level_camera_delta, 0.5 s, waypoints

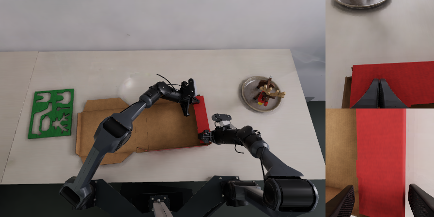R 195 891 223, -46 86 22, 89 46 9, 63. L 159 882 386, 79 61 4, 3 2 -100, 0. Camera 956, 0 93 37, 100 0 0

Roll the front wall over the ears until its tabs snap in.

R506500495495499527486 L493516498499502504500
